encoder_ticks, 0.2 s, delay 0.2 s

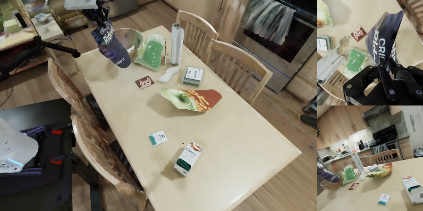R joints 17 5 25 -110 -8 123 -21, 481 390 390, 16 4 -99, -89 44 -12, 18. Camera 502 -491 915, 16 55 -82, 96 -28 0
2237,2110,2330,801,1961,3447,1814,18

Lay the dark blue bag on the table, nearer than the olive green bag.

2247,2100,2320,676,1702,3456,2350,18
